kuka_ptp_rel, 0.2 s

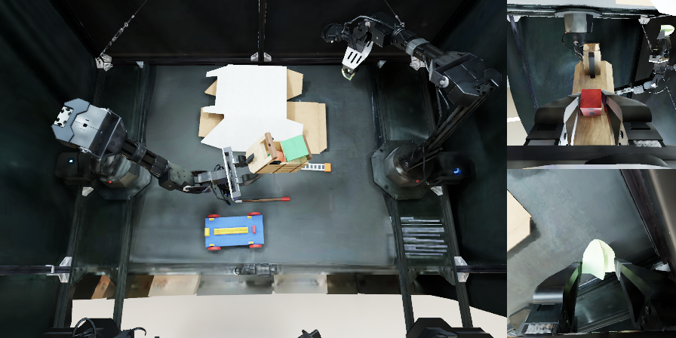R joints -65 8 15 0 67 -31, 331 -307 95, -1 0 -100, 83 -55 0, 40. L joints -18 12 48 145 64 16, -39 0 168, 21 -98 1, 98 21 0, 22. Camera -315 26 1022, 30 0 -95, 0 -100 0

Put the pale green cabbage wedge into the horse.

R: PTP_REL {A1 0.20, A2 -3.18, A3 -4.33, A4 1.31, A5 6.96, A6 -3.09}
R: GRIP(22.5)
L: PTP_REL {A1 0.65, A2 2.19, A3 -0.80, A4 1.83, A5 3.68, A6 -1.32}
L: GRIP(0.0)
